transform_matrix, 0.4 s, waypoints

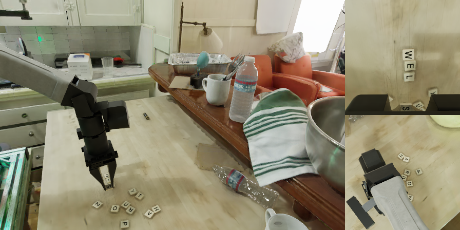R 324 -144 46, 8 -10 -99, 100 -2 9, 15. Camera 282 -590 482, 40 79 -46, 90 -44 4
matrix: 0.032 0.996 0.083 0.324 0.995 -0.024 -0.098 -0.144 -0.095 0.086 -0.992 0.046; gripper: 0.015

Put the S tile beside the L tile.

matrix: 0.020 0.995 0.094 0.335 0.995 -0.011 -0.099 -0.136 -0.097 0.096 -0.991 0.042; gripper: 0.008
